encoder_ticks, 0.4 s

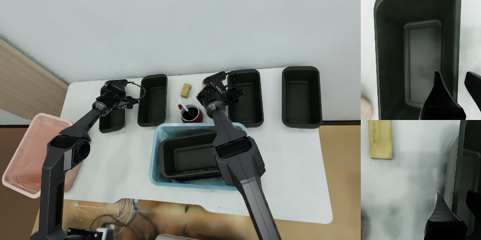R joints 20 159 -126 -30 49 25, 557 -172 53, 36 -22 -90, 14 -95 29, 38. L joints -7 157 -124 29 50 -32, 554 299 56, 27 34 -90, 17 -94 -30, 37. Camera 145 -218 880, 35 27 -90, 7 -96 -26
2276,3852,609,1706,2608,2330,38,1969,3832,634,2373,2614,1680,37

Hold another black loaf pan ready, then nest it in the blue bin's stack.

2276,3852,609,1706,2602,2326,38,1970,3832,640,2380,2603,1679,38
